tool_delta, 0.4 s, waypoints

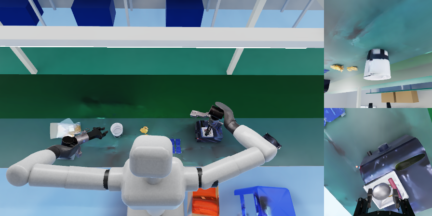R 330 1201 569, 0 100 0, 49 0 87, 40. L -361 1160 552, 57 57 59, -72 0 69, 28. Camera 1322, 1 85 53, 100 -2 0

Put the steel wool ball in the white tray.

R494500444500500500501 L500500500500500500501
